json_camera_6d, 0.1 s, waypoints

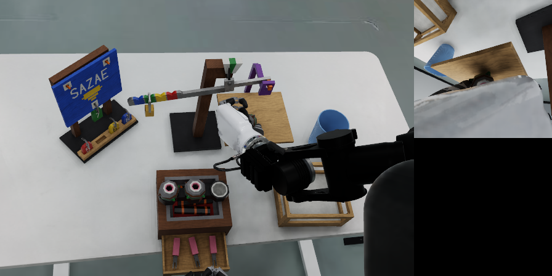R 93 -34 884, 33 1 94, -89 -34 31, 34, tips -45 119 185, -47 173 203, -49 123 148, -68 130 137, -88 137 128. L -13 276 799, -16 -31 94, 99 -2 16, 31, tips 36 111 189, 39 178 201, 43 125 148, 65 130 140, 85 134 133. Camera 850, 13 -50 -86
{"right": {"position": [0.093, -0.034, 0.884], "rotation": [-0.322, 0.941, 0.102, -0.888, -0.337, 0.314], "gripper": 0.034, "thumb": [-0.045, 0.119, 0.185], "index": [-0.047, 0.173, 0.203], "middle": [-0.049, 0.123, 0.148], "ring": [-0.068, 0.130, 0.137], "little": [-0.088, 0.137, 0.128]}, "left": {"position": [-0.013, 0.276, 0.799], "rotation": [0.032, -0.950, -0.310, 0.986, -0.020, 0.163], "gripper": 0.031, "thumb": [0.036, 0.111, 0.189], "index": [0.039, 0.178, 0.201], "middle": [0.043, 0.125, 0.148], "ring": [0.065, 0.130, 0.140], "little": [0.085, 0.134, 0.133]}}

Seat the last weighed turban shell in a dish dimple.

{"right": {"position": [0.099, -0.054, 0.852], "rotation": [-0.320, 0.942, 0.106, -0.889, -0.337, 0.310], "gripper": 0.000, "thumb": [-0.045, 0.119, 0.185], "index": [-0.047, 0.173, 0.203], "middle": [-0.049, 0.123, 0.148], "ring": [-0.068, 0.130, 0.137], "little": [-0.088, 0.137, 0.128]}, "left": {"position": [-0.013, 0.276, 0.799], "rotation": [0.031, -0.950, -0.309, 0.987, -0.021, 0.161], "gripper": 0.035, "thumb": [0.036, 0.112, 0.189], "index": [0.039, 0.176, 0.200], "middle": [0.043, 0.125, 0.148], "ring": [0.065, 0.130, 0.140], "little": [0.085, 0.134, 0.133]}}
